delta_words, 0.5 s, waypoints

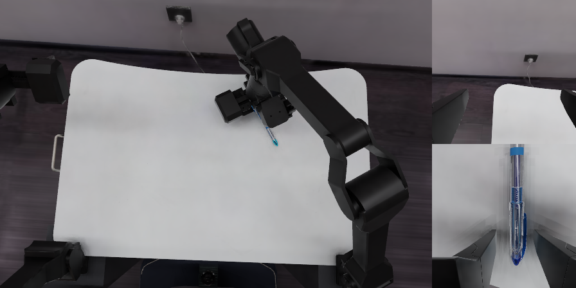R 91 737 222, -1 100 1, -90 0 -44, 34. L -310 491 215, 1 68 73, 100 1 -3, 86. Camera 751, 0 99 16, 100 0 0

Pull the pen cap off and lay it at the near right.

R down 2 tipaway 0 close 9
